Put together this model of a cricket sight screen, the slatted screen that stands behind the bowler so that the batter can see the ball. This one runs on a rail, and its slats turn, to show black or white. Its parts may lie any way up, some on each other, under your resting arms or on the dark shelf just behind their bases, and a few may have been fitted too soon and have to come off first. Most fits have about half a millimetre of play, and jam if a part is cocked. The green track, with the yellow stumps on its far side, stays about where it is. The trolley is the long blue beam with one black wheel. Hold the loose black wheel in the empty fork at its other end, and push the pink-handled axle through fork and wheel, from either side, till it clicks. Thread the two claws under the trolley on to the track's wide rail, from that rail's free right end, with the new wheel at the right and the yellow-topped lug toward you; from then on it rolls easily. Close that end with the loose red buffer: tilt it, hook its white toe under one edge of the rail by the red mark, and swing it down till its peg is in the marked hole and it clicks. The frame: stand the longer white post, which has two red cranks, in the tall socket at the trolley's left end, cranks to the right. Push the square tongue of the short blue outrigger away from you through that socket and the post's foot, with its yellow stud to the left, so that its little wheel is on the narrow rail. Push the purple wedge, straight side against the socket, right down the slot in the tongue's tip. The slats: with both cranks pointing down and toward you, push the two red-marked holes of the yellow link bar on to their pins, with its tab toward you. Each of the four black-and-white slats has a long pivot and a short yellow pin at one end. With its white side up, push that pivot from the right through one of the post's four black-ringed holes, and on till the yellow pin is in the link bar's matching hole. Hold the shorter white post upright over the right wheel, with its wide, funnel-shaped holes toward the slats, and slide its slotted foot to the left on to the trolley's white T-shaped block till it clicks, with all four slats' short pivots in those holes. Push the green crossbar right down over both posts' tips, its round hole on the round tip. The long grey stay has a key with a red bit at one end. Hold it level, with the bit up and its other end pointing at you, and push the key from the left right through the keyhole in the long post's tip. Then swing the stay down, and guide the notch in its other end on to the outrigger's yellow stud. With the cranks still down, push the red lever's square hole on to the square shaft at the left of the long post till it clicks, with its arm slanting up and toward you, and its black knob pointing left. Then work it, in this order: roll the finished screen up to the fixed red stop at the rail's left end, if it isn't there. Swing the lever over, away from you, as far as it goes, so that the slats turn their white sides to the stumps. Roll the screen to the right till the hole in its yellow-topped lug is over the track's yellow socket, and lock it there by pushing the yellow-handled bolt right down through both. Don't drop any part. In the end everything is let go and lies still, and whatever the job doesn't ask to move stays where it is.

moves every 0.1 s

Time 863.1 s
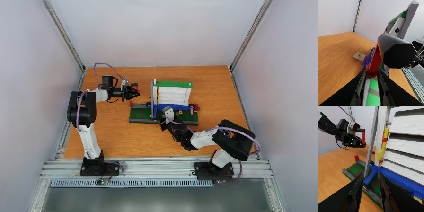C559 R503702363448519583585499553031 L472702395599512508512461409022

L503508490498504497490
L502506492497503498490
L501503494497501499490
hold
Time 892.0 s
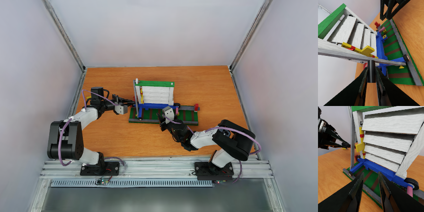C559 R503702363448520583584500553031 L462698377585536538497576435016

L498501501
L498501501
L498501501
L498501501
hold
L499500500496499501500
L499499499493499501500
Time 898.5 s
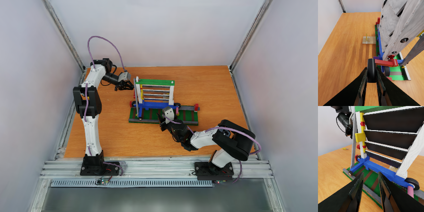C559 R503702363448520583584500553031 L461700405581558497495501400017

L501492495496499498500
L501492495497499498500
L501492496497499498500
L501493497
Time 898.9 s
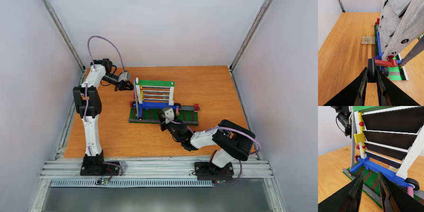C559 R503702363448520583584500553031 L461700404582558496495499400017

L501493498
L500494499
L500494500
L500494500
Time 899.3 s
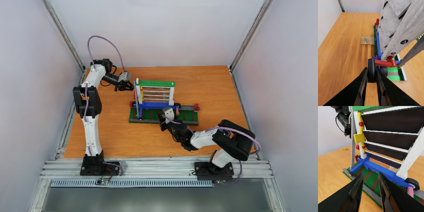C559 R503702363448520583584500553031 L461700403582557495495497400017

L501494501
L501495501
L501495501
L501496502
L501496502
L500494502505499499509
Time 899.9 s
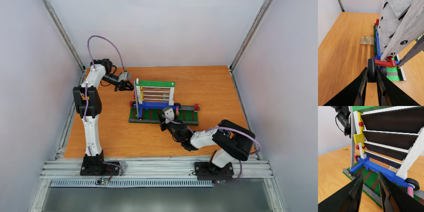C559 R503702363448520583584500553031 L461700403582557494496497400017

L499492503507497498500
L501490500510498498500
L504488498512499498500
L507487497513499498500
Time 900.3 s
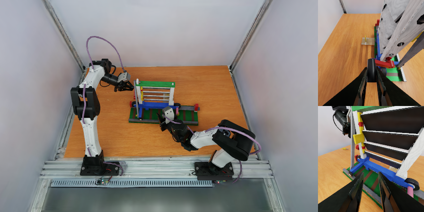C559 R503702363448520583584500553031 L461698402582557499498501400017

L507488497514500498500
L507489497514500498500
L509489497514500498500
L510490496514501498500
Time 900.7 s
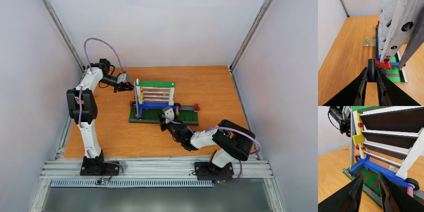C559 R503702363448520583584500553031 L462695400582557505499510401017

L512491495514501498500
L513492495514501499500
L513493495514501499500
L512495496514501499500
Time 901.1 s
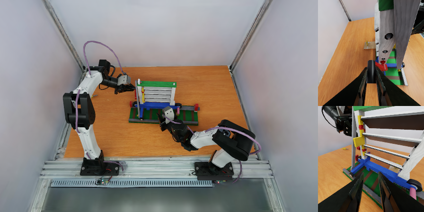C559 R503702363448520583584500553031 L464691396583555510500518402017

L511497497515501500500
L510501499515501500500
L509504500515501501500
L510506500515501501500
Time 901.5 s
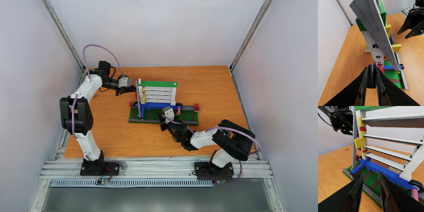C559 R503702363448520583584500553031 L467689393584553514499526403016

L510506500515500501500
L510506499515500502500
L509507499514499502500
L509507499514499502500
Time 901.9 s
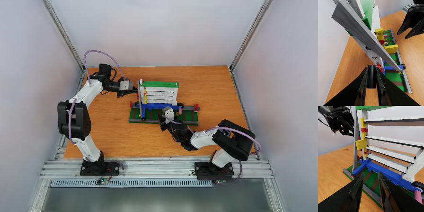C559 R503702363448520583584500553031 L469688390584551519500535406016

L510507498514500502500
L511508497513500502500
L512508497513500502500
L512509496513500502500
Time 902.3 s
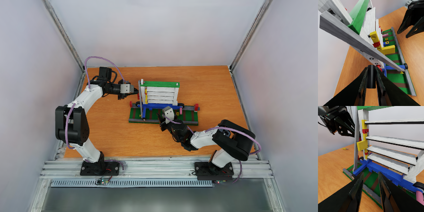C559 R503702363448520583584500553031 L470688388584549524500544410016

L513509495512500502500
L513510494512500502500
L514511494511500501500
L514512493511500501500
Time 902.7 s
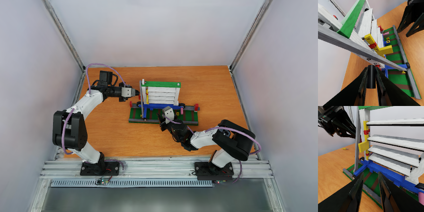C559 R503702363448520583584500553031 L472689386583547529500552415017

L515513493511500501500
L515513492510501501500
L514514492510501501500
L513515493510501500500
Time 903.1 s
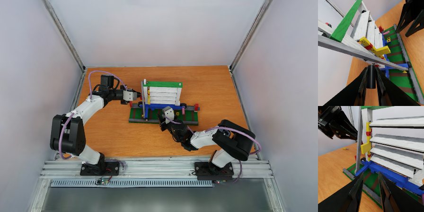C559 R503702363448520583584500553031 L474689383583544533500559420017

L513516492510500500500
L513517492509500500500
L513518492509500501500
L512519493508500501500
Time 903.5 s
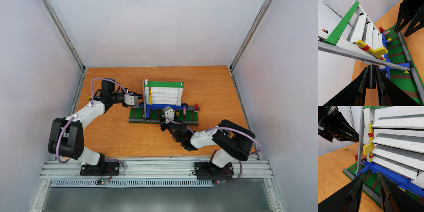C559 R503702363448520583584500553031 L476690381584541536501566425017

L511520493508500501500
L510521493508499501500
L509522493508499501500
L507525493506498502500
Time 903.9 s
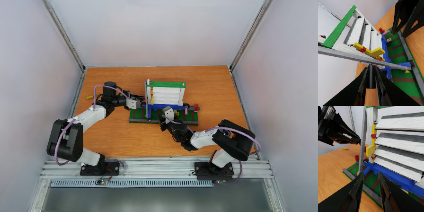C559 R503702363448520583584500553031 L478691379585536539500573432017

L506527494505497502500
L504526496502497503500
L505525496501497503500
L504525498499496503500
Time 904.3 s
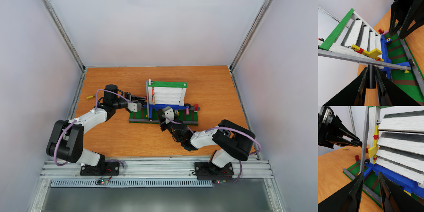C559 R503702363448520583584500553031 L480692377586534539500576435017

L506524499499496503500
L507523500499496503500
L504521503500495503500
L503519506501495504500
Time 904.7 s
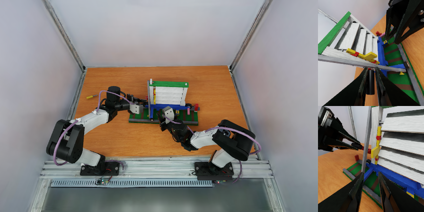C559 R503702363448520583584500553031 L483694375587534536499574433016

L502519508502494504500
L502518508502494504500
L501518509503494504500
L498516511503493504500
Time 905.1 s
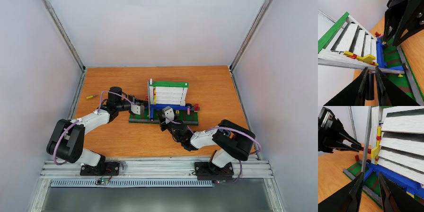C559 R503702363448520583584500553031 L485695374587535535498573431016

L497516512504493504500
L496516512504493503500
L496515511504494503500
L496513510504494503500
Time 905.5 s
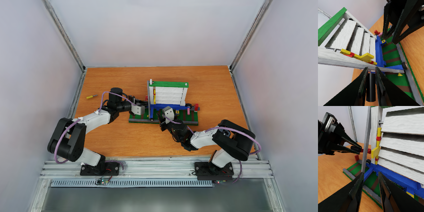C559 R503702363448520583584500553031 L485697374586536536498573432016

L497506509504495502500
L497505508503496502500
L497505506502497502500
L496505505500497502500
